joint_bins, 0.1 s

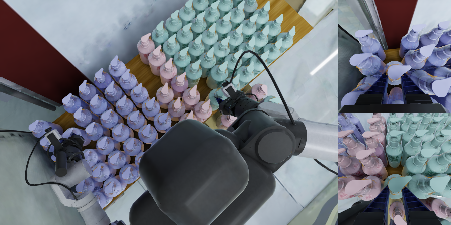R joints 62 -52 6 -136 24 22 -24, 150 -357 189, 69 -4 -72, -6 -100 1, 32. L joints -11 23 -4 -106 20 62 84, 473 241 191, 68 -12 -72, -16 -99 1, 33. Camera 119 -17 1230, 12 -12 -99, -69 -72 0

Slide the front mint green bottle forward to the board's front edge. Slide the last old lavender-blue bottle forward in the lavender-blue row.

128 128 128 128 128 128 128 0 131 129 128 124 129 130 128 0
